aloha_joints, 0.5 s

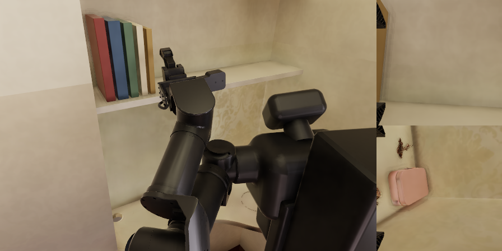R joints 73 -7 -6 -149 -8 -3 5, 262 -225 192, 95 13 -28, 13 -99 -2, 105. L joints 84 30 166 -160 69 32 -19, 274 338 700, 99 12 2, 3 -9 -100, 86. Camera -509 377 914, 87 -12 -48, -14 -99 0
[1.465, 0.519, 2.899, -2.799, 1.205, 0.554, -0.335, 0.81, 1.272, -0.118, -0.113, -2.594, -0.145, -0.052, 0.094, 1.00]

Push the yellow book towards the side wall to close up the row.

[1.846, 0.489, 2.969, -2.757, 1.202, 0.598, -0.054, 0.81, 1.272, -0.118, -0.113, -2.594, -0.145, -0.052, 0.094, 1.00]
